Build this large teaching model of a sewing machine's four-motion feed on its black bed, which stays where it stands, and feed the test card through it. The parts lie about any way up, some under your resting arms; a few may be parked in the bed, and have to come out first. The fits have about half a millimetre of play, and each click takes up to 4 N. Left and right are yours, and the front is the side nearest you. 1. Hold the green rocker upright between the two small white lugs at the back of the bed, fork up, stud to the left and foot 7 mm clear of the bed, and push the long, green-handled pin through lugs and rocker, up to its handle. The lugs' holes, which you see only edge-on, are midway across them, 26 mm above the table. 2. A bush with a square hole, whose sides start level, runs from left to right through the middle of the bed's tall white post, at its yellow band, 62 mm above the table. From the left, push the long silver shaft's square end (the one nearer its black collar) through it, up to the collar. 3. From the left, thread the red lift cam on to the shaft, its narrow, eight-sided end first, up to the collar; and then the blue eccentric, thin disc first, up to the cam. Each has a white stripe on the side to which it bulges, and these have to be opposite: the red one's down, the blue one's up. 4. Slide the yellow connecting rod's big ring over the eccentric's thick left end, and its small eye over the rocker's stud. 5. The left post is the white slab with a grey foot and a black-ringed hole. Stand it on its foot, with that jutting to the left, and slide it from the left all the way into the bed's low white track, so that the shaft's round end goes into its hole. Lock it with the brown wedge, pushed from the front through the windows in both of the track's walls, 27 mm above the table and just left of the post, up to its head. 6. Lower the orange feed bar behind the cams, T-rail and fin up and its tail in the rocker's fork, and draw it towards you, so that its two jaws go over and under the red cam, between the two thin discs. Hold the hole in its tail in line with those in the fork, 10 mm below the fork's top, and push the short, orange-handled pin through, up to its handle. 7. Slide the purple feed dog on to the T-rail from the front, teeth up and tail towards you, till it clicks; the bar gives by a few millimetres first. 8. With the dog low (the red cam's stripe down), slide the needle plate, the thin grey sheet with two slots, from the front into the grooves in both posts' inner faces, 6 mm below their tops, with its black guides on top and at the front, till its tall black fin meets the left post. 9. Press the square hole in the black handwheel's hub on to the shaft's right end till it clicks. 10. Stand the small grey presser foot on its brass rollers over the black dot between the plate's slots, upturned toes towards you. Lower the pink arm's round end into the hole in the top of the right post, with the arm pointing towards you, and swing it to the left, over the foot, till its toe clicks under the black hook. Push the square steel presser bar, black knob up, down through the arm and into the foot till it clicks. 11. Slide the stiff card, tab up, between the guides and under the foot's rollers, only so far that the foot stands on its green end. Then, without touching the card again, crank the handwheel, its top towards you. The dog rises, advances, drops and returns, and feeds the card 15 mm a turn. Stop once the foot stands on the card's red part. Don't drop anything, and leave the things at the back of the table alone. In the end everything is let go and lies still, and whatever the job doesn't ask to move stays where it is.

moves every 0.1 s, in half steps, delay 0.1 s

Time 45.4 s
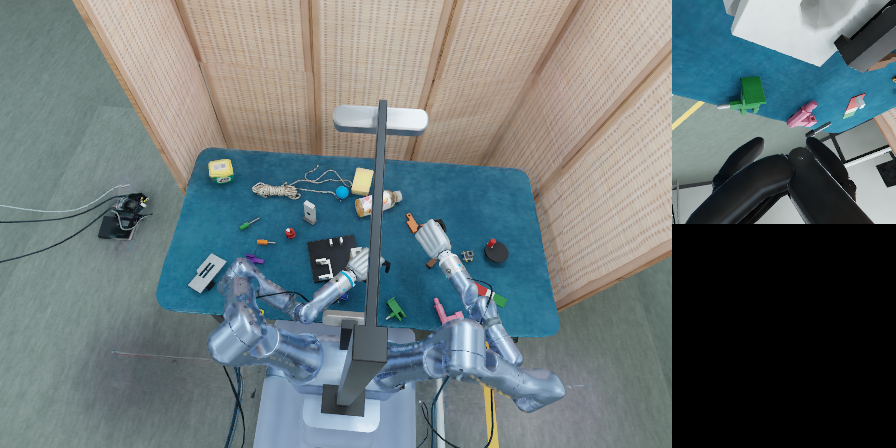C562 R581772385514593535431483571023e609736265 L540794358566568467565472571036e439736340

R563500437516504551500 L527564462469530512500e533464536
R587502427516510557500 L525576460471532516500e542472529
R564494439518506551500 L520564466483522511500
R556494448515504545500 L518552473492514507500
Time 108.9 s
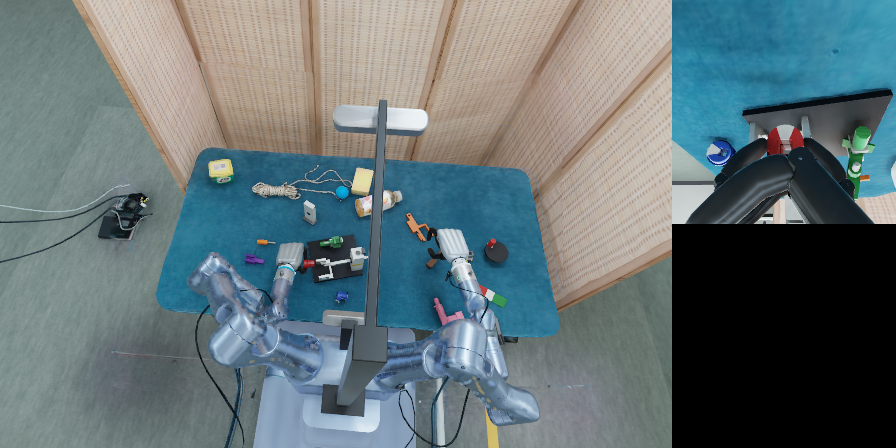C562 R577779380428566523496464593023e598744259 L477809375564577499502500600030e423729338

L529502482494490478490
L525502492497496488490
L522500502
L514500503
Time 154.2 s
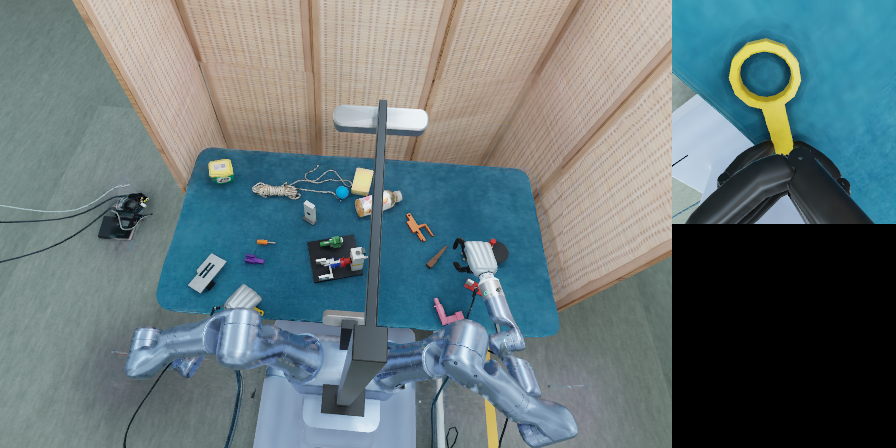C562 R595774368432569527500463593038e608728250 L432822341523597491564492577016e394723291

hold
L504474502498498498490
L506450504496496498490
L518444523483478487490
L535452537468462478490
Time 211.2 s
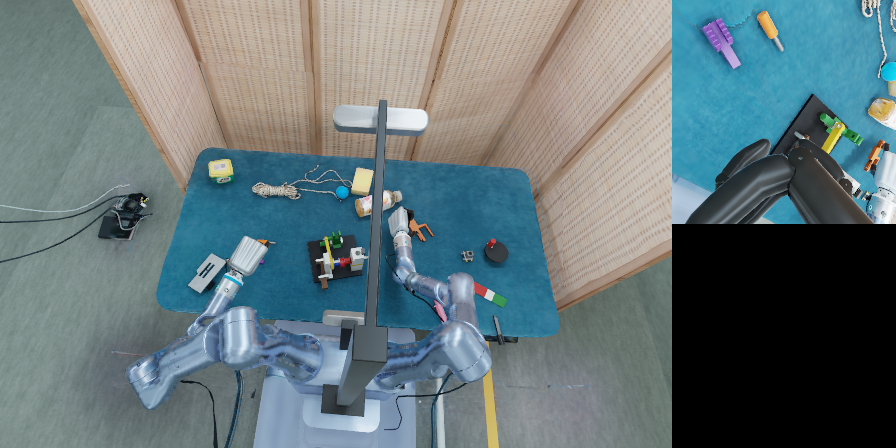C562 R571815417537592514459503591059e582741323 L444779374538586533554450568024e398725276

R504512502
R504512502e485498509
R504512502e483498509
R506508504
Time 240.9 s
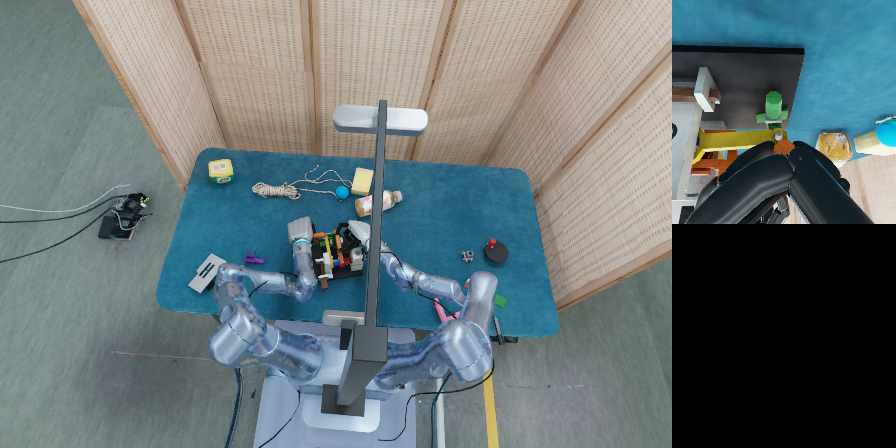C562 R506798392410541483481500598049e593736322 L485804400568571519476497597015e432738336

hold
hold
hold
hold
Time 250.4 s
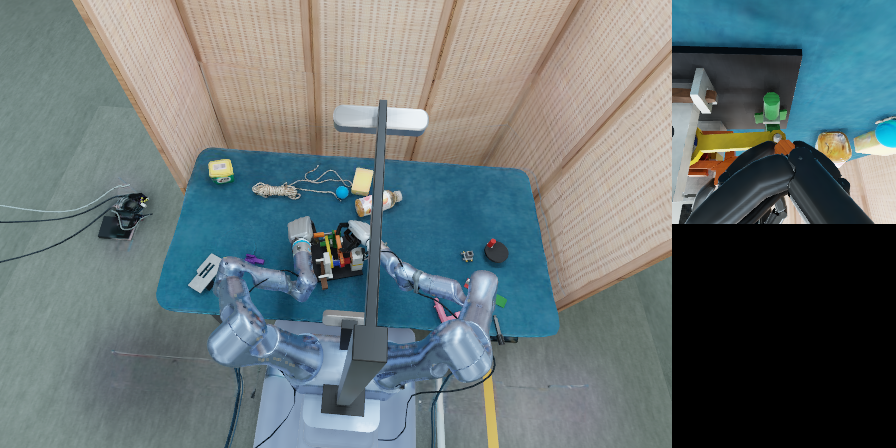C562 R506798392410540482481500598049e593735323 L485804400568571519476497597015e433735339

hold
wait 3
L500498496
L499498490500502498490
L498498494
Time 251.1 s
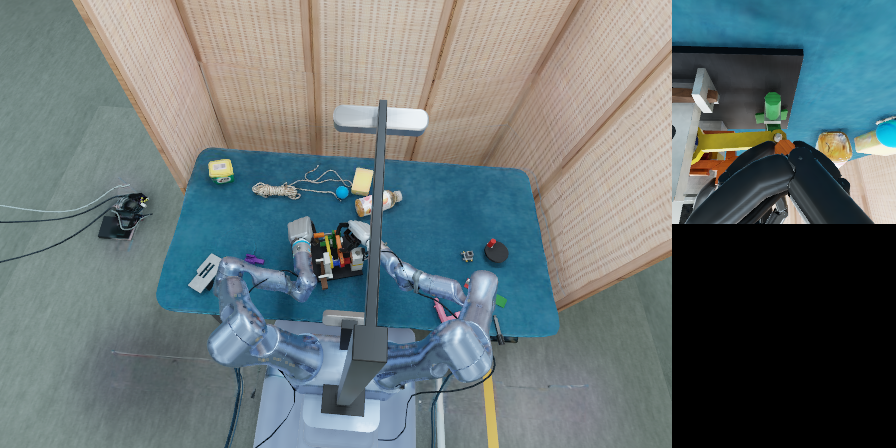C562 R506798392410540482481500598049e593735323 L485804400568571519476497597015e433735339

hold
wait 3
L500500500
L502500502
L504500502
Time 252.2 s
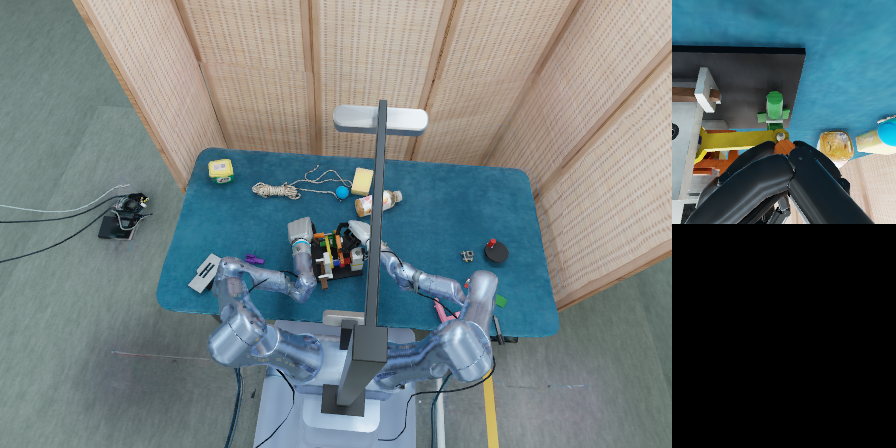C562 R506798392410540482481500598049e593735323 L485804400568571519477497597015e433735339

L512500499
L514500499
L516500499
L518500499e511494509
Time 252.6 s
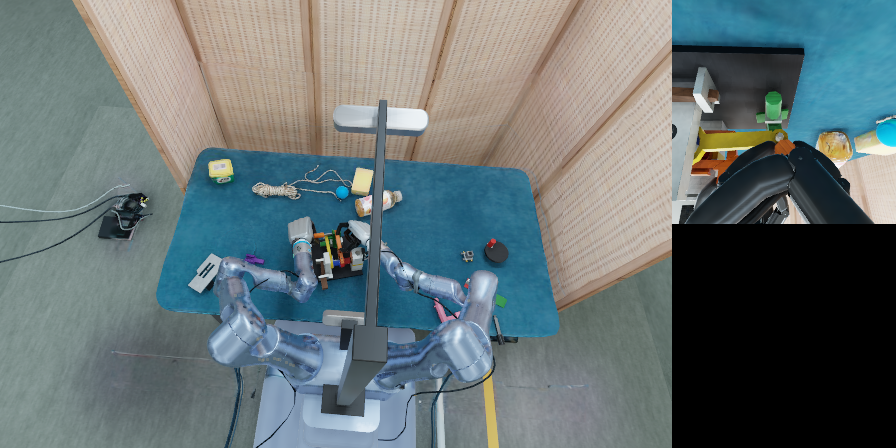C562 R506798392410540483481500598049e593735323 L485804400568571519476496597015e433735339

L500500500500500500490
hold
hold
hold
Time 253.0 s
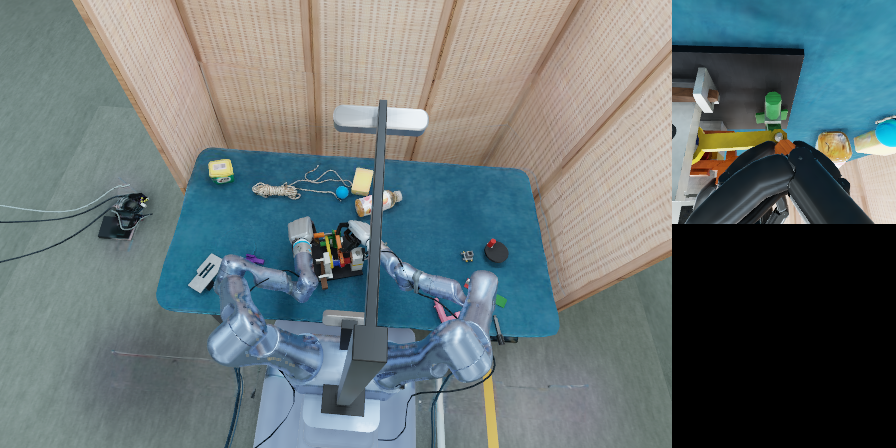C562 R506798392410540483481500598049e593735323 L485804400567571520476496597015e434734340

hold
L500500500500500496490
L496498502
L498498502
hold
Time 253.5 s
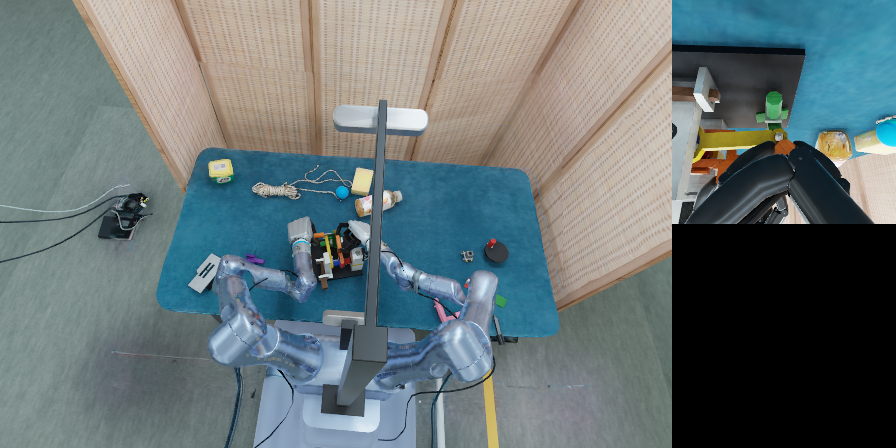C562 R506798392410540482481500598049e593735323 L485804400569570519476497597015e433734340

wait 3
L502500502
L504500502
L506500502
L508498501
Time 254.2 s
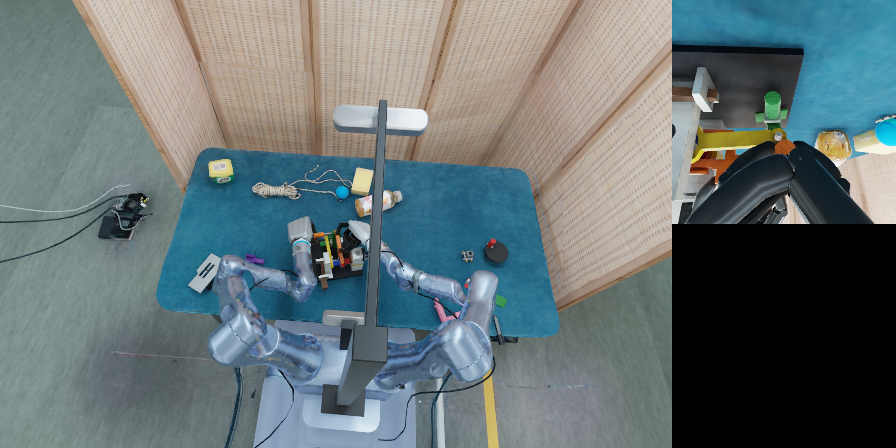C562 R506798392410540482481500598049e593735323 L485804400568570520476497597015e433734340

L510498501
L512500501
L512500499
L514500499
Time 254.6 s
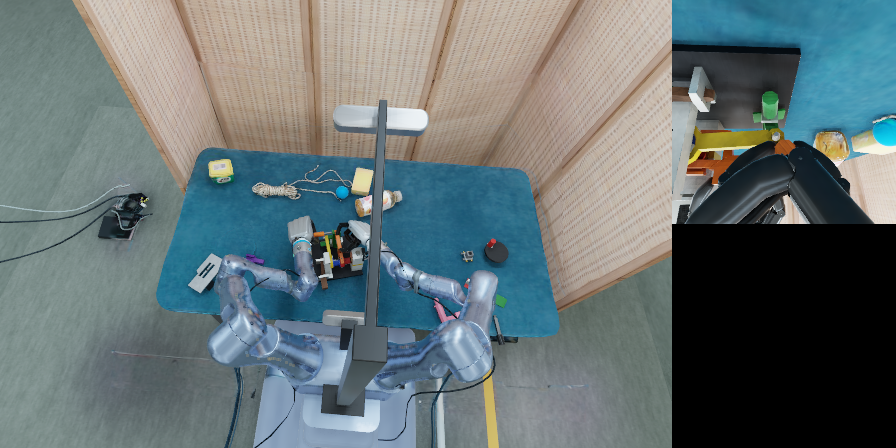C562 R506798392410540482481500598049e593735323 L485804401568571520475496597015e434734340

L516500499
L518500499
L520498496e509492509
L518500495e507490510
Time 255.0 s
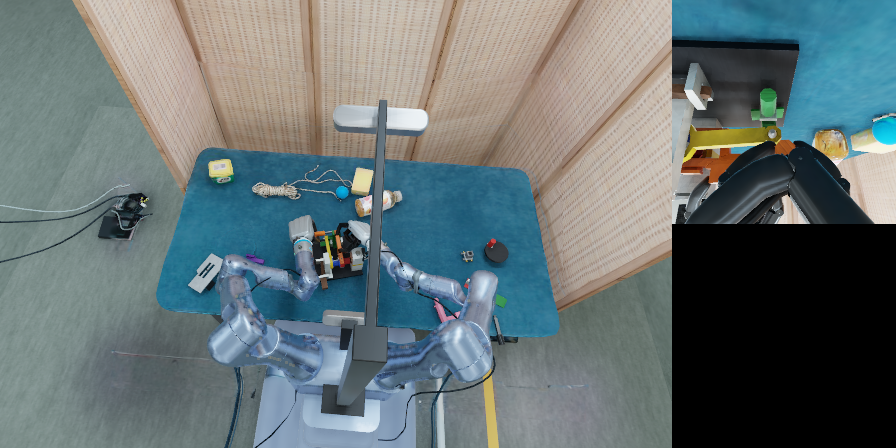C562 R506798391410540482481500598049e593735323 L487803402568570521475496597015e435734340

L508506495
L512506495
L514508493
L510508493
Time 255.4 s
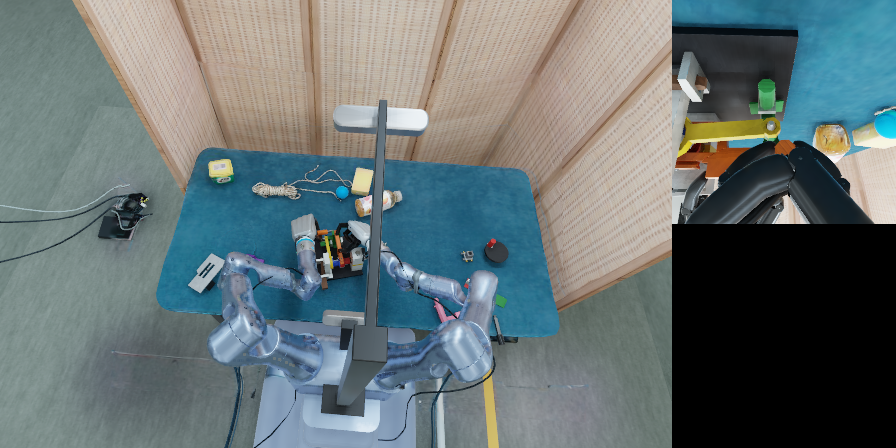C562 R506798391410540482481501598049e593735323 L489803402569570521476495597015e436733341

L507510491
L507510491
L507508491
L507508491
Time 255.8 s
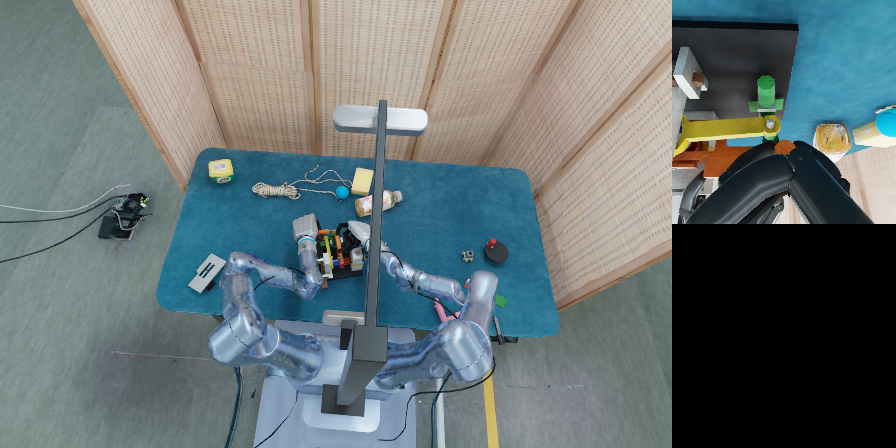C562 R506798391410540482481501598049e593735323 L490803402569570521476495597015e438734342

L507510491
L507510491e509492509
L507510491e509490509
L510508493
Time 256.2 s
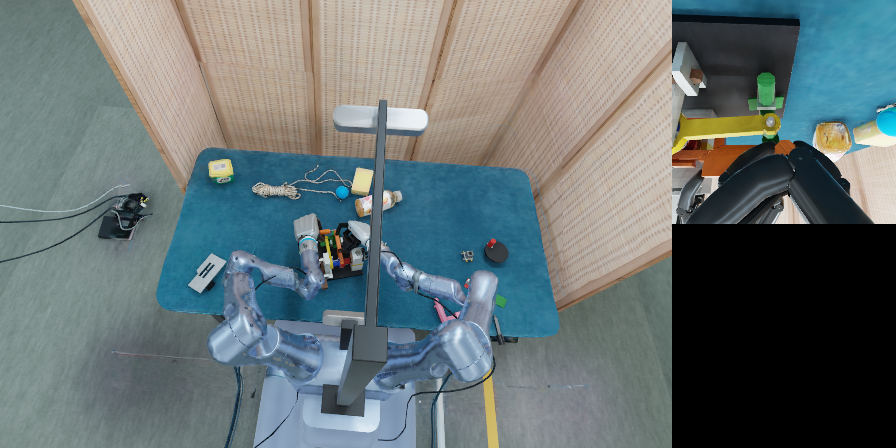C562 R506798391410540482481501598049e593735323 L491803403569570521475495597015e439733342

L512508493
L511510491
L509510491
L507510491
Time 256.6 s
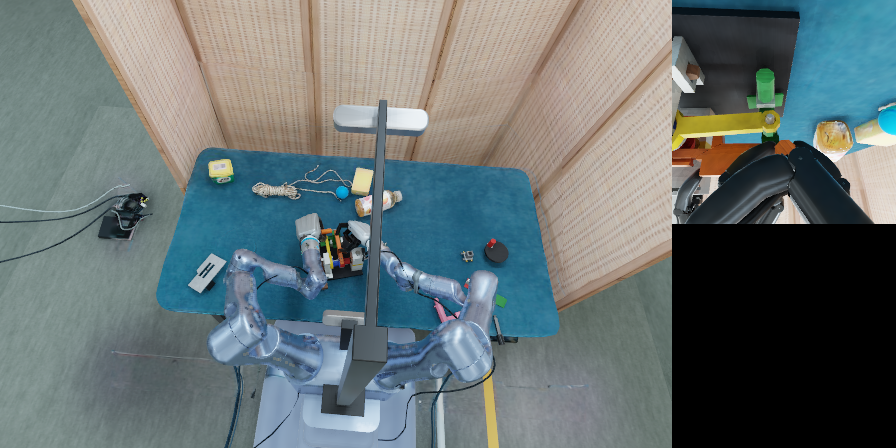C562 R506798391410540482481501598049e593735323 L492803403568570521475495597015e441733343

L509510491
L509510491
L507508489e505492508
L507508489494502498490e503490508
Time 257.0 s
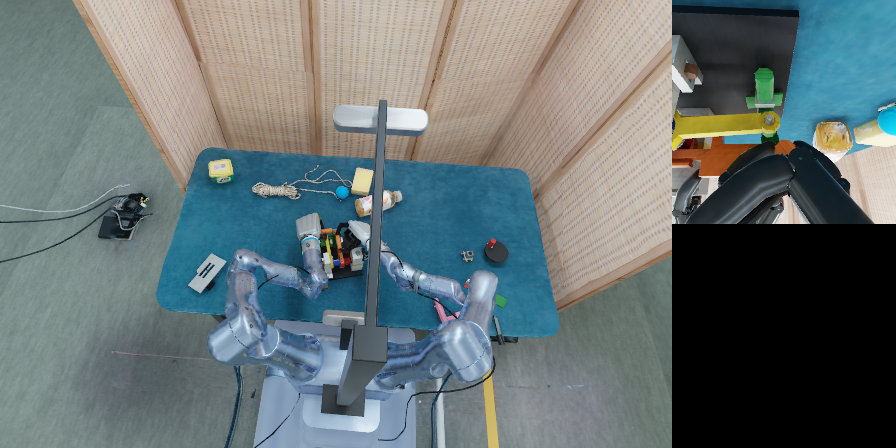C562 R506798392410540482481500598049e593735323 L492803403568570521475495597015e441733343

L507508489496504498490
L507508489
L507508489
L507508489
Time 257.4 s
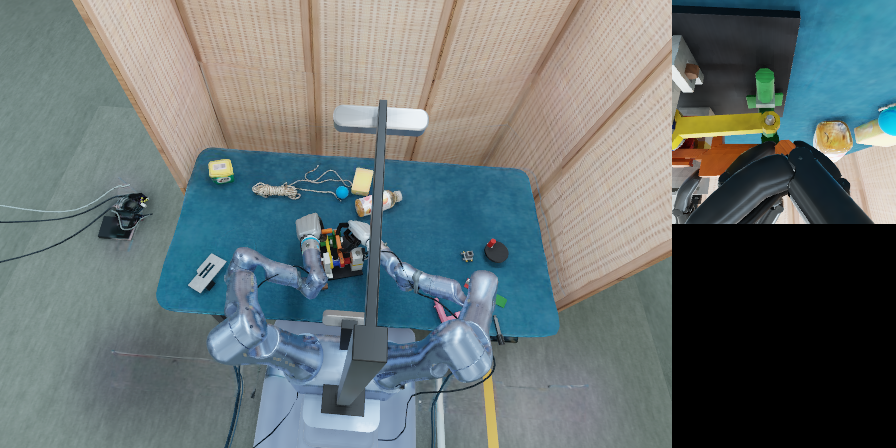C562 R506798392410540482481500598049e593735323 L492803403569569521475495597015e441732344

L507508489
L507508491
L507508491
R500500500500500500516 L507508489496502500515
R500500500500500500516 L507508489496502500515
R500500500500500500512 L507508489496502500509
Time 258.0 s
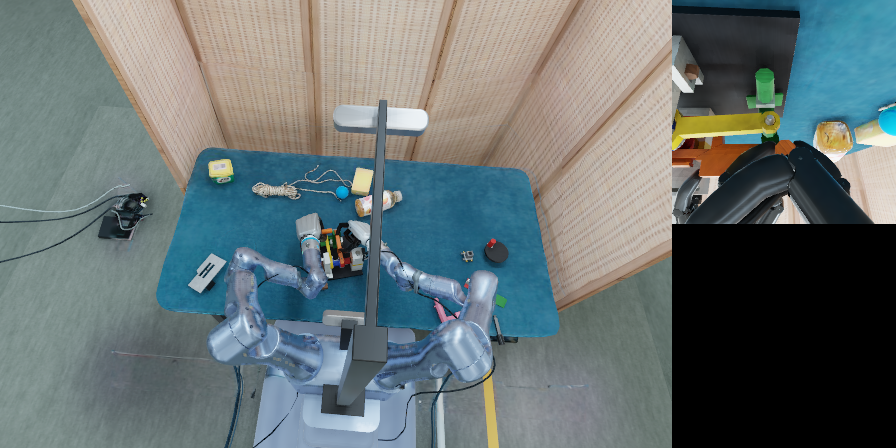C562 R505797391410539482480500598053e593735323 L494803402570569519477496597020e441732344

R508504503500502498505 L496506498
R510506505 L494504498
R510504505 L496504498
R506504504
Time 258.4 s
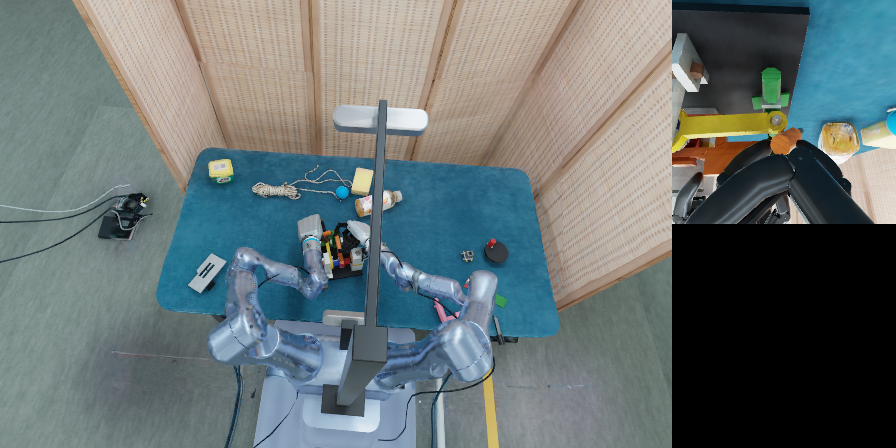C562 R505797391410540482480500598055e593735323 L494804402569570519477497597021e442732344

R508498501 L492504503
R510490501 L488504505
R514478503 L475506510
R520472504 L467508517
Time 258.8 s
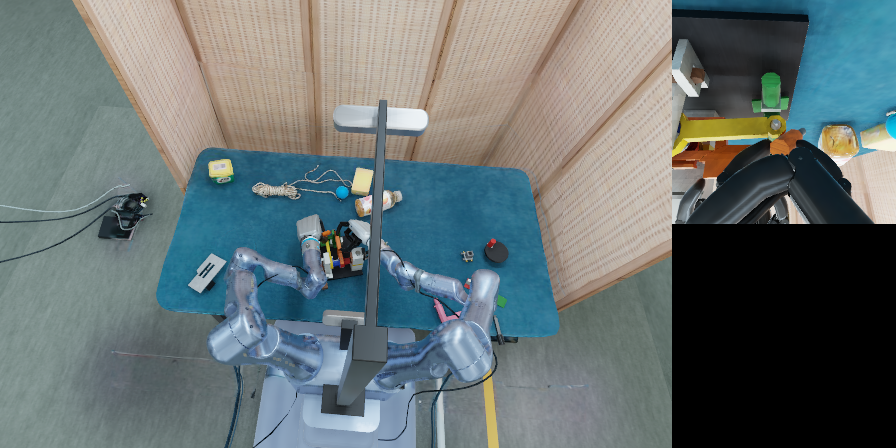C562 R507795392410540482481501598055e595733323 L492805402569570518477498597021e440731344

R522468504 L461508521
R524468504 L462504523
R516476505 L469502520
R510484503 L479500516
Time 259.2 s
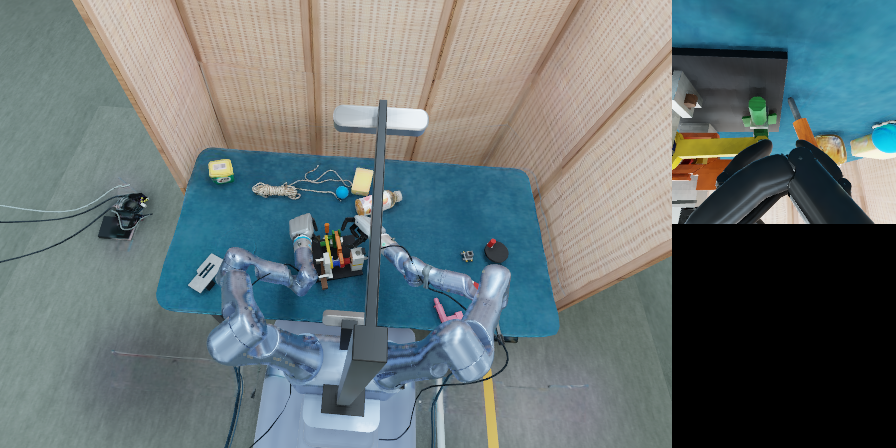C562 R511790393410540482481501598055e599728324 L485807405569570518476498597021e436731343

R502492500 L491498509
L494496506
L498494506
L498494506
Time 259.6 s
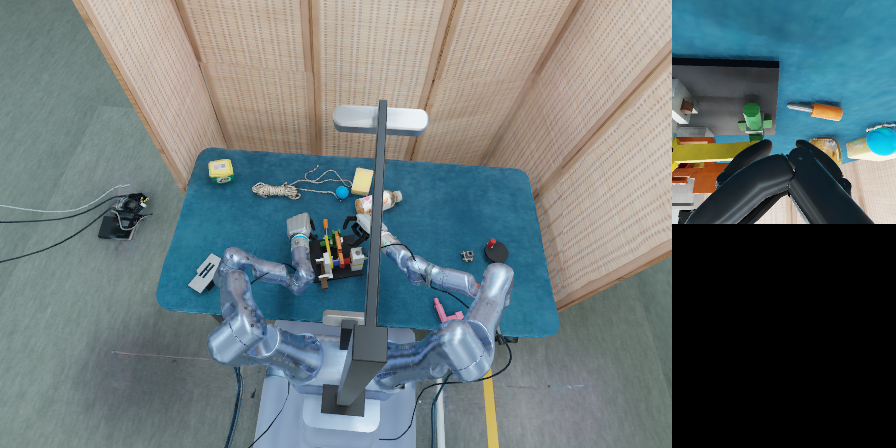C562 R512789393410540482481501598055e600727324 L484807406569570518476498597021e435730343

L498496506
L498496504
hold
hold
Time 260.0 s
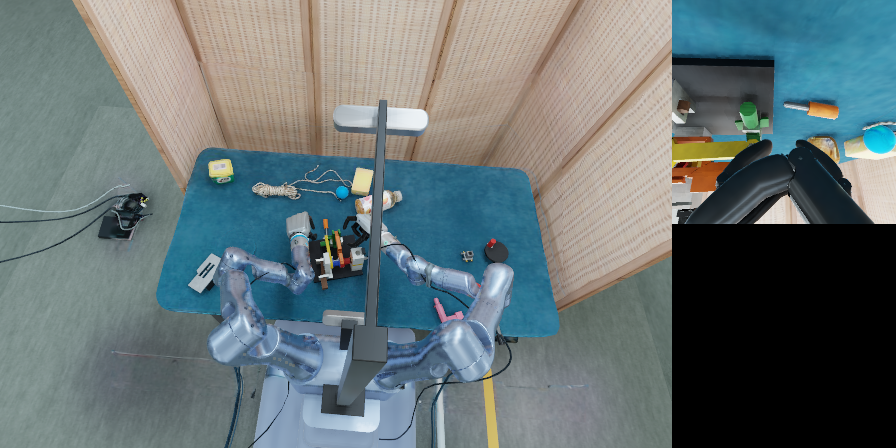C562 R512789393410540482481501598055e600727324 L483807406569570519476497597021e435730343

hold
hold
L506502506498514504540
L511502509495528508540
L515504515493542513540
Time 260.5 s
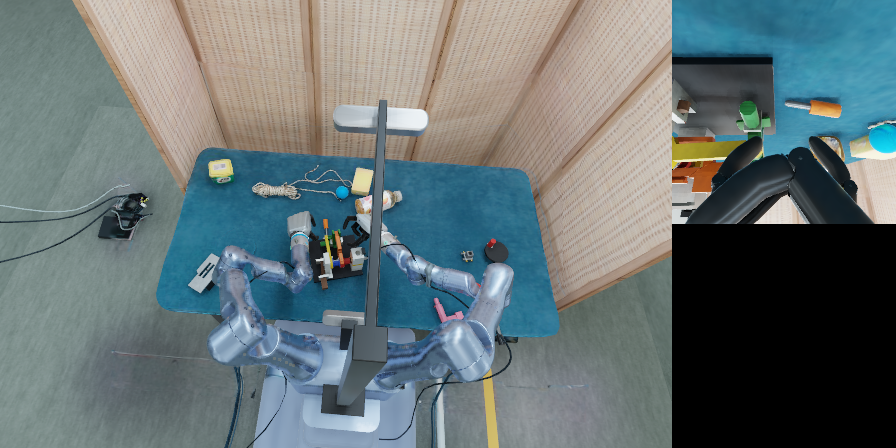C562 R512789393410540482481501598055e600727324 L485807407568572511486498599055e434727345

L519504519493550517534
L520506521493554519520
L518506523491556519507
L516510521491554519500
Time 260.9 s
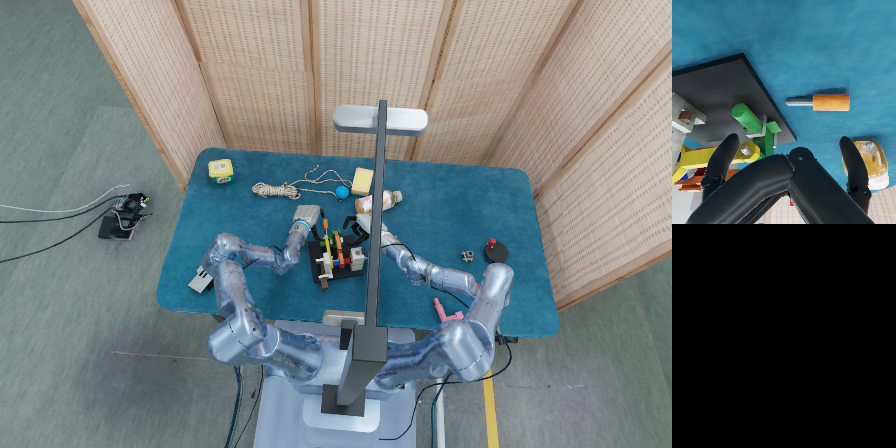C562 R512789393410540482481501598055e600727324 L489808411560579486519503598085e431719348

L515510519493552517500
L513516513493546515500
L507522512493540515500
L500534504495528510500
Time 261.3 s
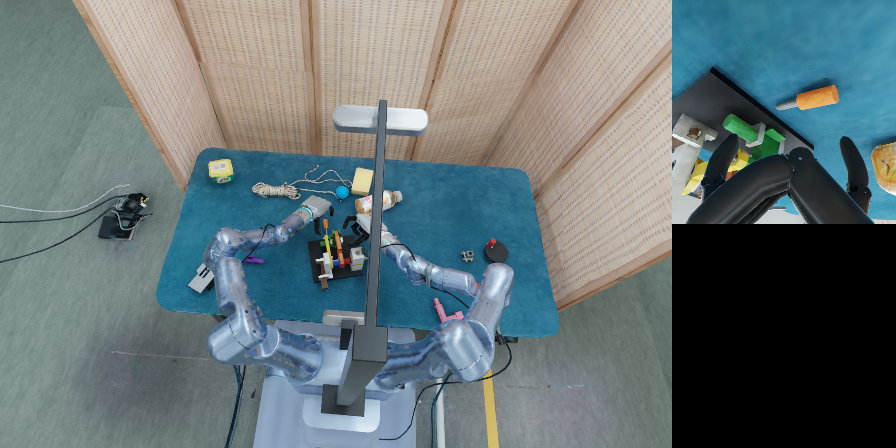C562 R512789393410540482481501598055e600727324 L493810415542584464551511585085e432717349

L494540498494516506500
L493536492494506502500
L497526492
L498514496
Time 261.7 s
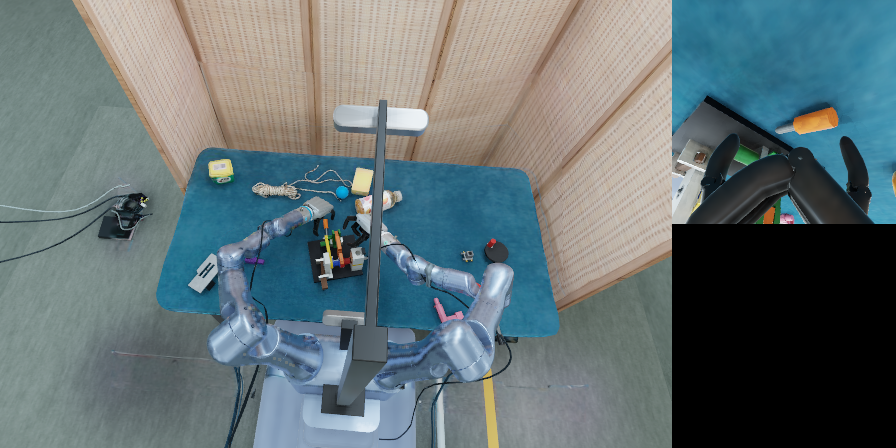C562 R512789393410540482481501598055e600727324 L491816416533585458560516579085e434729344

L500506496
L500504498
L498504498
hold
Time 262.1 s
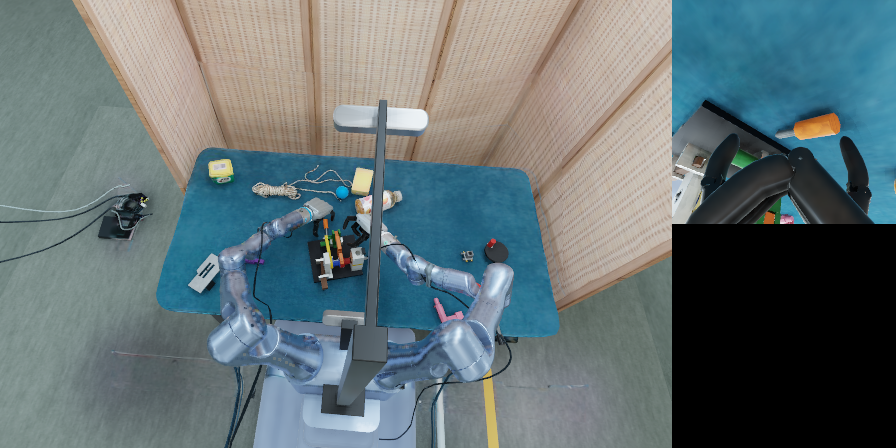C562 R512789393410540482481501598055e600727324 L491817416534584458560516579085e435731343

hold
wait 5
L496498498
L490498499
L488498499
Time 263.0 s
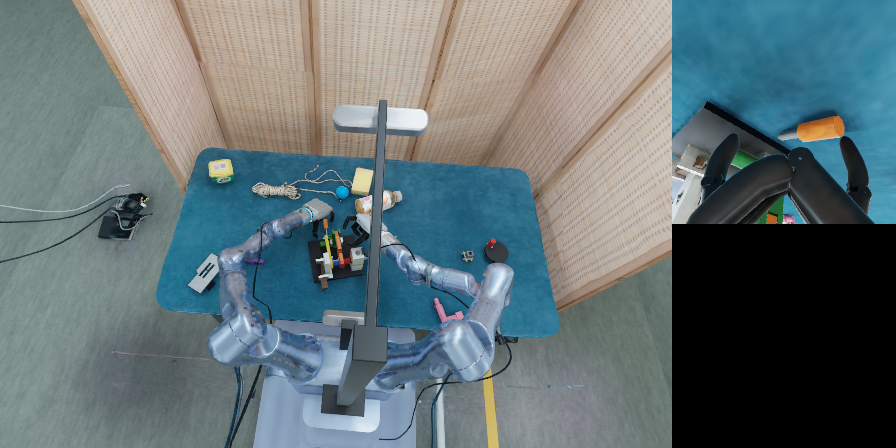C562 R512789393410540482481501598055e600727324 L491818415534584457560516579085e434731343

L488498501
L488498501
L488498501
L488500497
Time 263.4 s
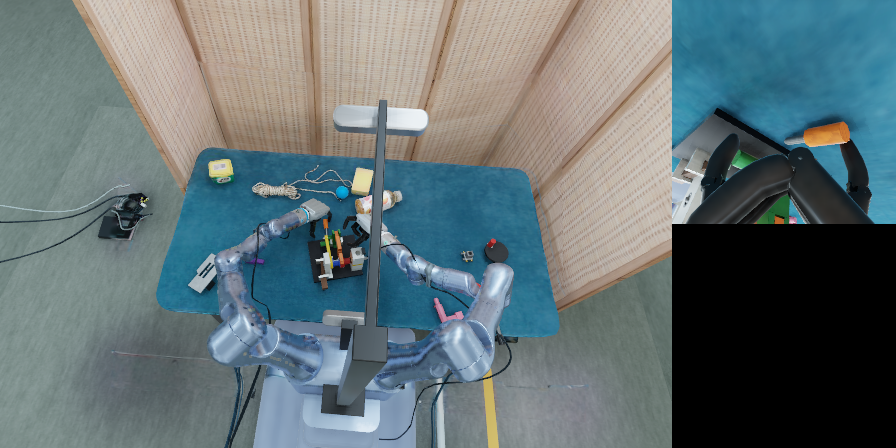C562 R512789393410540482481501598055e600727324 L488818415533584457560516579085e432731342

L490498497
L488498497
L488498497
L488498497
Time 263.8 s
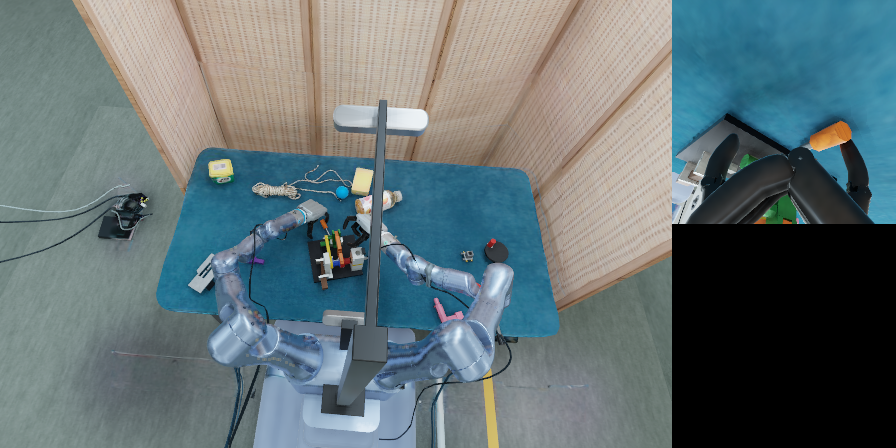C562 R512789393410540482481501598055e600727324 L486818414534584457559516579086e430731341

L488498497
L488498497
L490498497
L490498497
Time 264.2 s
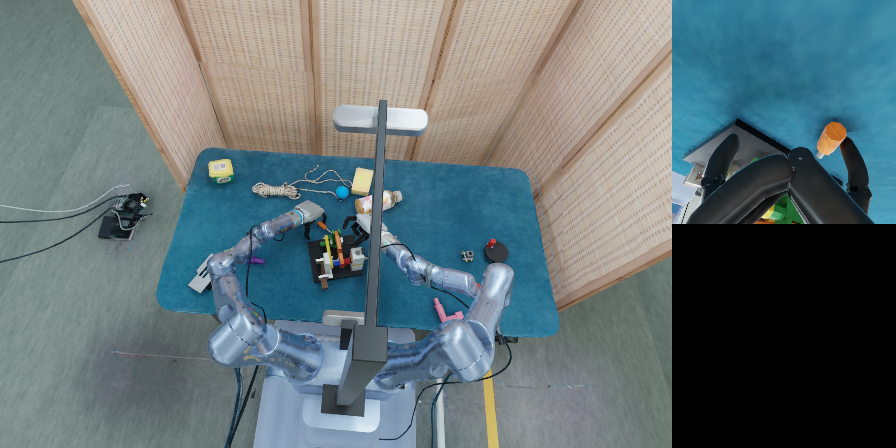C562 R512789393410540482481501598055e600727324 L483818413534584457559516579086e428731340

L488498497
L488496499
L488496497
L490496497
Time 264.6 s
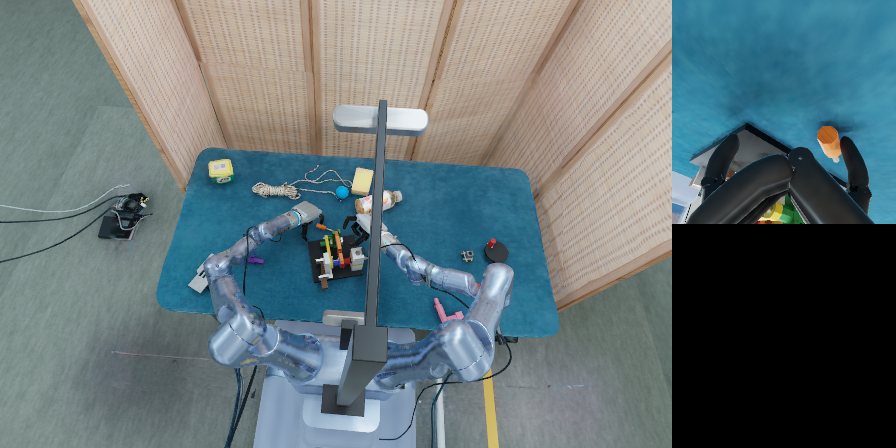C562 R512789393410540482481501598055e600727324 L481818412534584457559516579086e426732338

L488498497
L488500497
L488498497
L490498497
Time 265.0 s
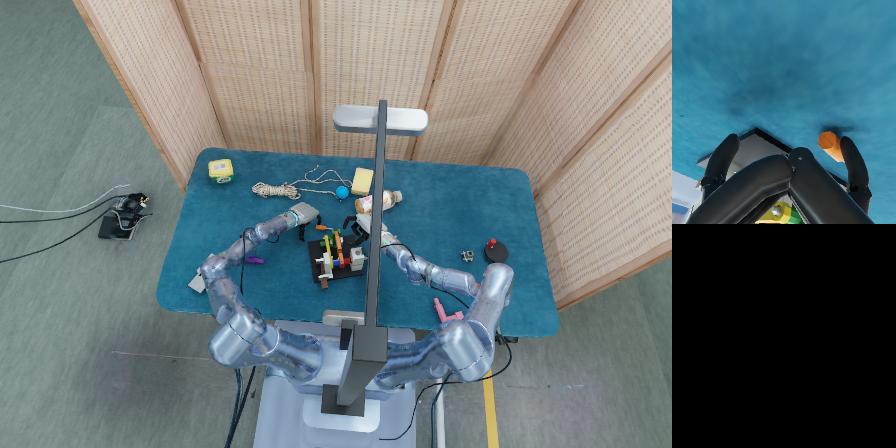C562 R512789393410540482481501598055e600727324 L479818411533584457560516579086e424732337

L490498497
L494498498
L498496500
hold
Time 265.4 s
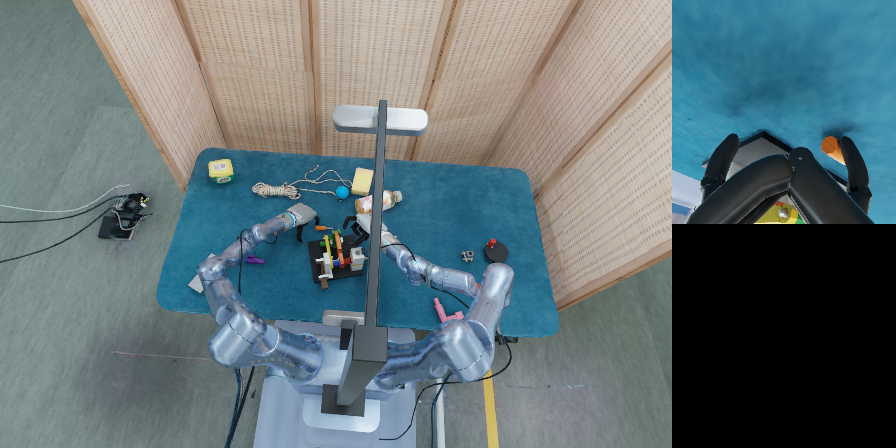C562 R512789393410540482481501598055e600727324 L477818410534584457559516579086e423732336

hold
hold
L503498508
L507500516
L507482512
